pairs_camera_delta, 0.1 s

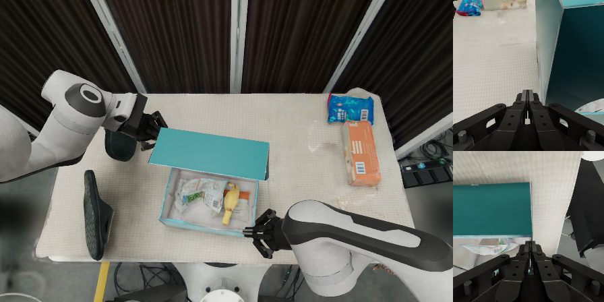R 64 225 756, -70 18 69, -15 91 -38, 1. L -165 -31 810, 73 38 57, -17 91 -39, 1. Camera 903, -1 -39 -92

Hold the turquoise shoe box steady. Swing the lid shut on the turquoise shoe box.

R: position x=+14 y=+1 z=-10 rotation rx=-0.4 ry=+0.8 rz=-0.4 grip=+40 | L: position x=-12 y=+11 z=-21 rotation rx=+0.4 ry=+0.0 rz=+0.1 grip=+40
